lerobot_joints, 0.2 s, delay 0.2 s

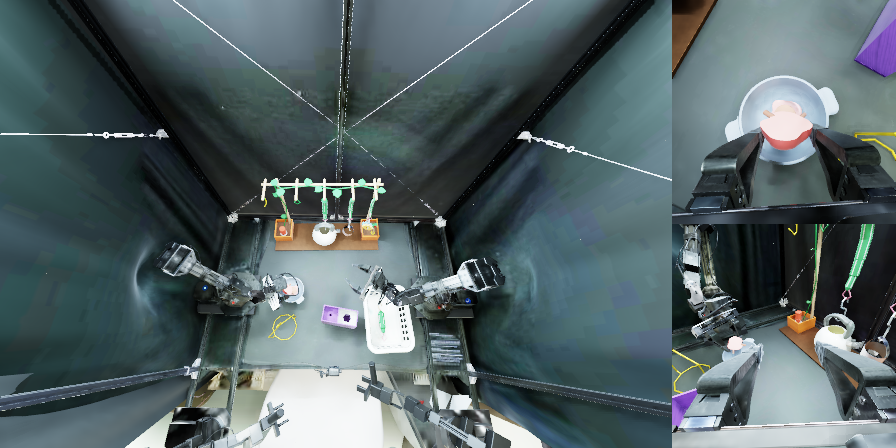R joints 12 -11 51 59 -53 -40, 54 -56 254, 49 87 -8, 87 -50 -1, 60. L joints -22 -28 71 61 33 -98, 10 231 76, 27 -58 -77, -90 -43 1, 47. Camera -217 19 1254, 44 -1 -90, 2 -100 2
{"right_j1.pos": 12.1, "right_j2.pos": -11.1, "right_j3.pos": 51.0, "right_j4.pos": 58.7, "right_j5.pos": -53.0, "right_j6.pos": -39.9, "right_grip.pos": 99, "left_j1.pos": -22.1, "left_j2.pos": -28.2, "left_j3.pos": 71.3, "left_j4.pos": 61.3, "left_j5.pos": 32.6, "left_j6.pos": -97.6, "left_grip.pos": 78}

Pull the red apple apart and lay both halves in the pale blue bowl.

{"right_j1.pos": 11.9, "right_j2.pos": -9.4, "right_j3.pos": 51.7, "right_j4.pos": 58.1, "right_j5.pos": -53.3, "right_j6.pos": -39.7, "right_grip.pos": 100, "left_j1.pos": -20.2, "left_j2.pos": -21.2, "left_j3.pos": 73.4, "left_j4.pos": 74.3, "left_j5.pos": 28.5, "left_j6.pos": -110.7, "left_grip.pos": 60}
